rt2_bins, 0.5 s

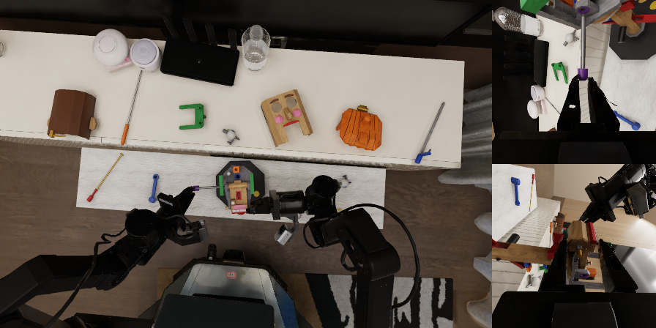R 314 -47 106, -14 99 0, -17 -3 99, 36. L 343 102 123, 68 -41 -60, -69 -11 -71, 12. Camera 384 -34 870, 5 1 -100, 8 -100 -1

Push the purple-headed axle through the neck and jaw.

0 128 128 128 128 128 128 255 127 120 128 126 127 126 255
